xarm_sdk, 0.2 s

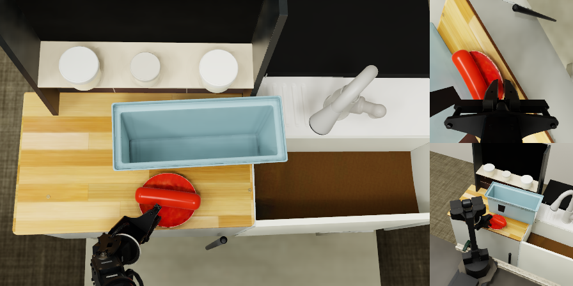R 214 58 16, 48 -31 -82, -65 50 -57, 9. Camera 147 9 850, 23 -7 -97, -2 -100 7
arm.set_servo_cartesian([213.5, 58.2, 15.7, -145.1, 2.1, -126.1])
arm.set_gripper_position(143)

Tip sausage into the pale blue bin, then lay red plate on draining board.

arm.set_servo_cartesian([212.4, 56.6, 14.4, -145.2, 1.3, -126.5])
arm.set_gripper_position(0)
